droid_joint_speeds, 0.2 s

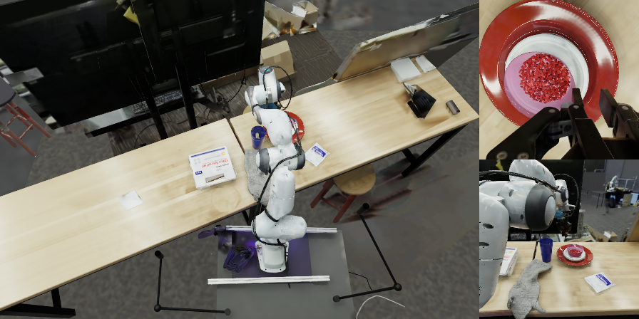R joints -1 33 5 -72 -13 100 33, 701 -10 150, -8 -18 -98, 44 88 -20, 25. Camera -407 197 1686, 46 -1 -89, 0 -100 1

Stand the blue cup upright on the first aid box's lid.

[0.05, -0.63, 0.21, -0.68, 0.18, 0.15, -0.34, 0.72]
